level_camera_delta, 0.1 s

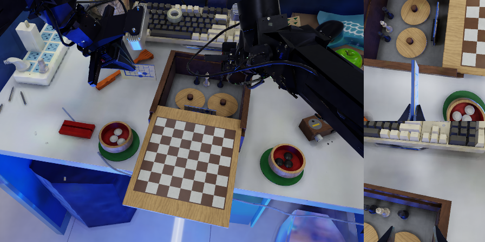R 127 457 485, -2 70 71, 100 3 0, 32. L -99 418 427, 57 81 9, -8 17 -98, 3. Camera 605, 0 82 58, 100 0 0

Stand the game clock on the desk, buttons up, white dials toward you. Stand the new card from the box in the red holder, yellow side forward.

R530495484511494501542 L535503511505496500497
